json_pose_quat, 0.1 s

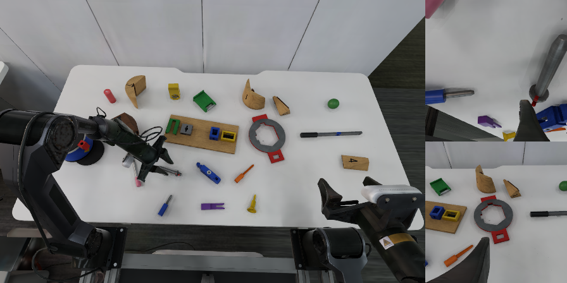R 113 -303 301, 87 5 -50, 5 -100 -3, 99. L 238 151 48, -19 -53 -83, 94 -34 0, 37. Camera -12 3 765, 44 -2 -90, 0 -100 2
{"right": {"position": [0.113, -0.303, 0.301], "rotation": [0.024, -0.865, -0.013, -0.501], "gripper": 0.099}, "left": {"position": [0.238, 0.151, 0.048], "rotation": [0.167, 0.782, 0.550, -0.242], "gripper": 0.037}}

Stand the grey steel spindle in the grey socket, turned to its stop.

{"left": {"position": [0.237, 0.144, 0.035], "rotation": [0.168, 0.781, 0.552, -0.238], "gripper": 0.036}}
